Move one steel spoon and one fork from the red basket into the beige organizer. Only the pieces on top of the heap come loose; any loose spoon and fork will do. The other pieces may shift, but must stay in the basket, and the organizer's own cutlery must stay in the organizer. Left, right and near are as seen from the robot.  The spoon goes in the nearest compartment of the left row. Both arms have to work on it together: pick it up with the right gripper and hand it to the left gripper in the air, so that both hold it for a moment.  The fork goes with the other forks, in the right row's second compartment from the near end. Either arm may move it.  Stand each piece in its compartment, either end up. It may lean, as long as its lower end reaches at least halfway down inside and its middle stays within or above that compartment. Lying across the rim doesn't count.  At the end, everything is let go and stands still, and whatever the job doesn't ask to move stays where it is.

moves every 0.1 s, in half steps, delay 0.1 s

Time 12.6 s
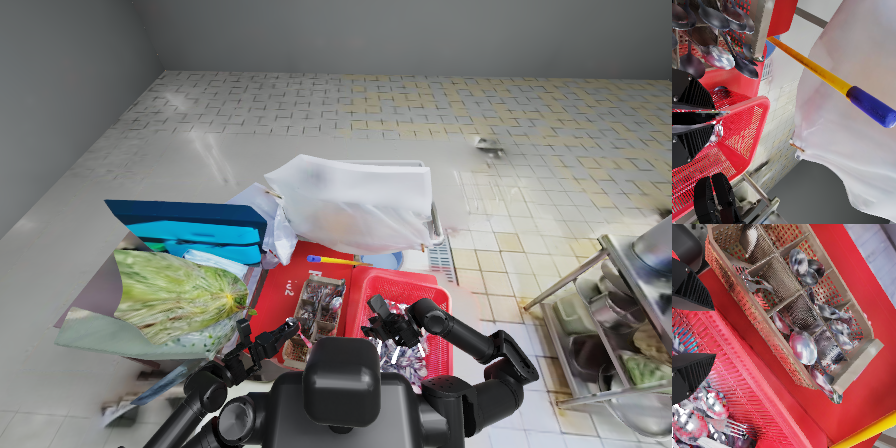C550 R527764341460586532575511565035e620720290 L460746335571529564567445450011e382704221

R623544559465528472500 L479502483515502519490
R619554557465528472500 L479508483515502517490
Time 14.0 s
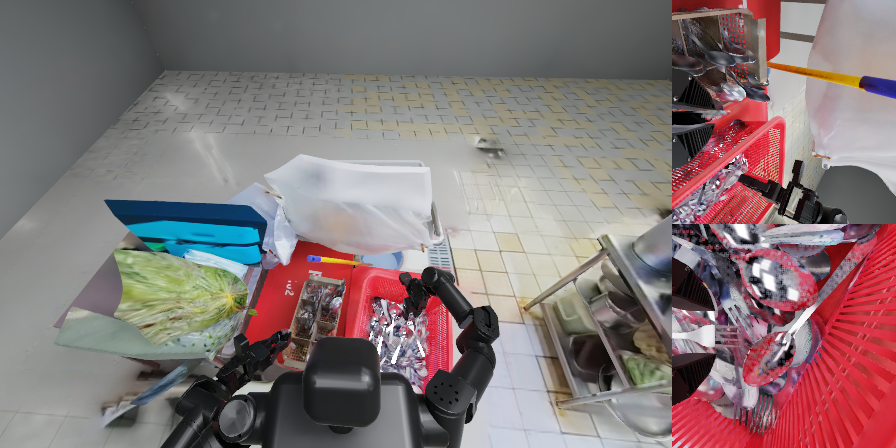C550 R580812364502599490596501527035e603718313 L453754329567533567574472439011e388701212

hold
hold
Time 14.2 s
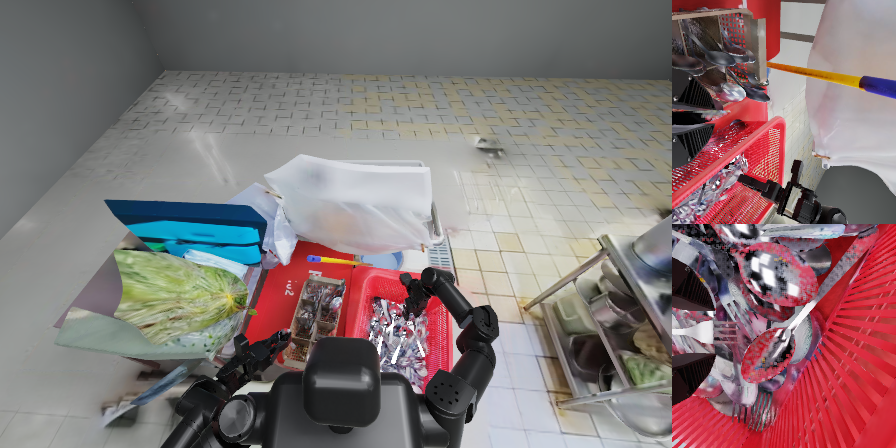C550 R581813364502599490596500527035e603718313 L453754329567533567574472439011e388701212

hold
R500502502 L502518500
R500506504 L502536500
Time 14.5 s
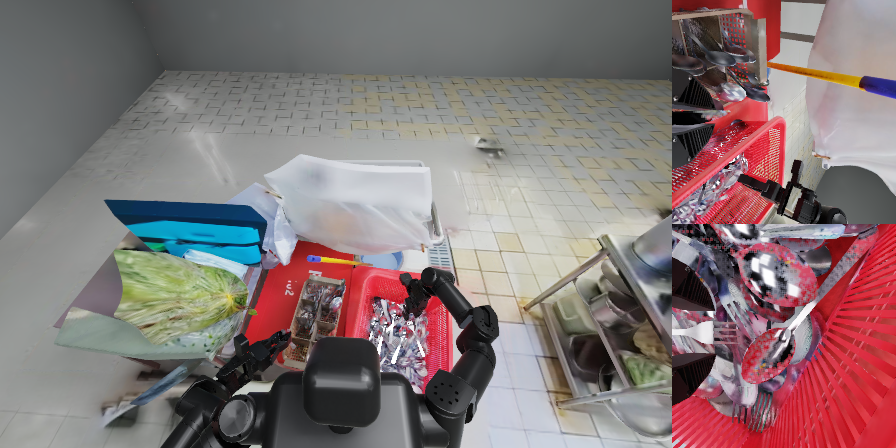C550 R581813364502599490596500527035e603718313 L453755329567533567574472439011e388701212

R498508504 L505560512488498503490
R498508504500502498500e497484512 L505574526476496505490
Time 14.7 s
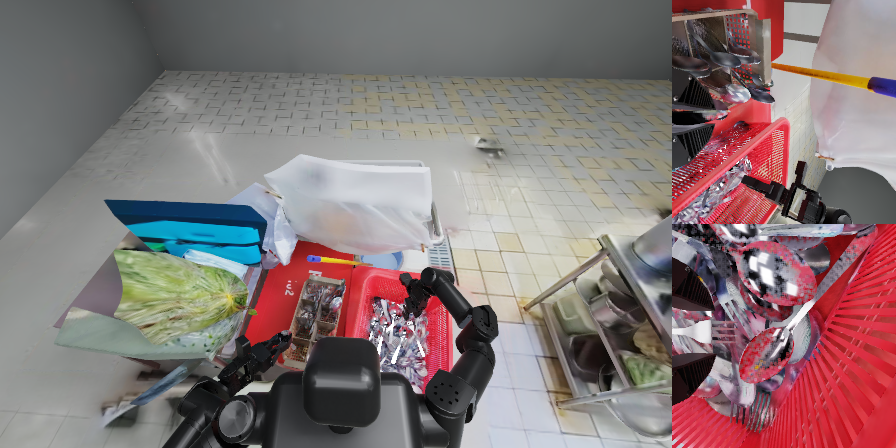C550 R581813365502599490596500527035e603718314 L453759330566534567575472440011e387703214

R498508504e497480514 L509578534472498505490
R506508504 L510578536470498507490
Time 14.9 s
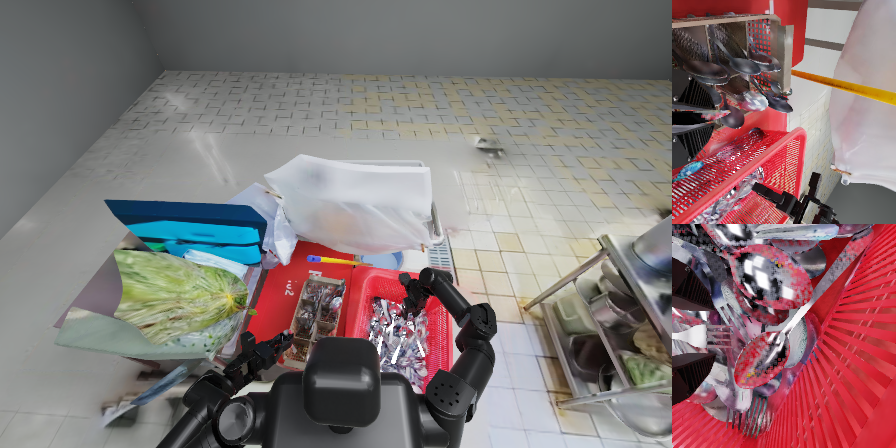C550 R580814365502600490597500526035e602717315 L453768332564542564576467444011e383706221

R506508502 L507576534470498507490
R500508502 L507572532474500505490
